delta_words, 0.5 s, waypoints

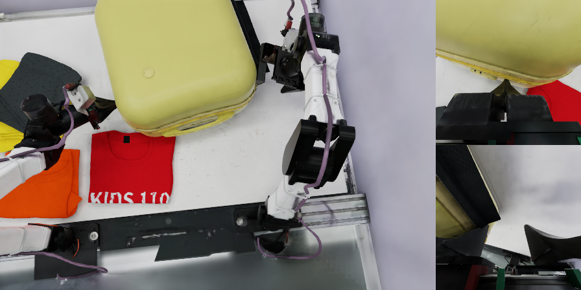R 154 782 340, -31 92 22, 94 34 -9, 88. L -294 771 278, 78 25 57, 59 -2 -81, 0. Camera 885, 0 98 20, 100 0 0

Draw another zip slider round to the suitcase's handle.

R left 17 down 10 near 60 tipnear 6 cw 27 tipleft 1 open 1 L left 3 down 2 away 4 ccw 1 tipleft 1
